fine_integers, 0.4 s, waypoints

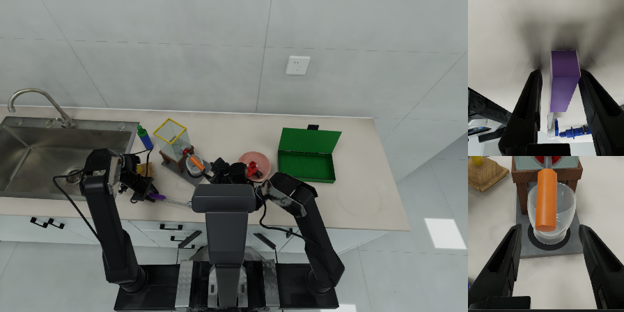R 363 81 136, 60 74 -29, 78 -63 0, 46. L 296 319 16, -6 -36 -93, 98 -22 2, 32. Camera -95 -14 981, 52 -1 -85, 0 -100 1
36276,8067,13645,-19680,-9375,-14621,4597,29634,31851,1589,22401,17858,-4068,3175

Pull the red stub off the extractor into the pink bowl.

36212,8056,13623,-19704,-9397,-14604,4646,29100,31879,1428,22450,17924,-4246,3328
